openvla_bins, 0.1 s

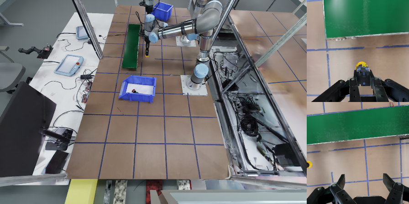R -53 -830 1281, -9 47 88, 7 -88 48, 87. L -66 -529 1261, -13 53 84, 3 -85 53, 29. Camera 1019, 4 -48 -88

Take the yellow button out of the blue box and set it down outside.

128 128 128 128 128 128 255 148 111 146 127 137 146 0
